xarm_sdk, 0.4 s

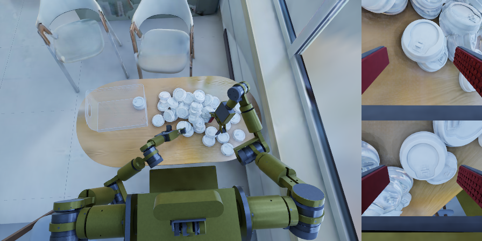R 432 -195 58, -29 32 -90, -92 -35 17, 83. L 431 15 63, 44 -43 -79, -4 -89 45, 81. Camera 80 12 1234, 33 -1 -94, -5 -100 -1
right.set_servo_cartesian([432.0, -194.9, 57.7, 169.1, 23.5, -73.6])
right.set_gripper_position(850)
left.set_servo_cartesian([431.4, 15.4, 62.6, 150.1, -24.1, 10.5])
left.set_gripper_position(830)

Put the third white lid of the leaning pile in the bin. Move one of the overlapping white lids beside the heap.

right.set_servo_cartesian([423.3, -186.9, 26.8, 169.4, 23.4, -73.3])
left.set_servo_cartesian([463.1, -0.8, 38.4, 150.7, -23.8, 9.8])
left.set_gripper_position(849)
